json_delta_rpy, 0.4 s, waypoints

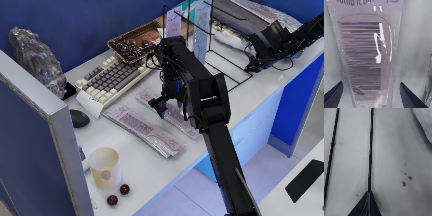R 420 -258 12, 61 10 -78, -5 -98 -17, 4. L 456 94 20, 2 2 -100, -1 100 2, 77. Camera -135 694 843, 52 -49 -70, -69 -73 0

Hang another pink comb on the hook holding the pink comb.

{"right": {"position": {"x": -0.1, "y": -0.2, "z": 0.0}, "grip": 0.00}, "left": {"position": {"x": 0.7, "y": -0.8, "z": 0.5}, "rotation": {"roll": 0.0, "pitch": -0.3, "yaw": 0.0}, "grip": 0.53}}
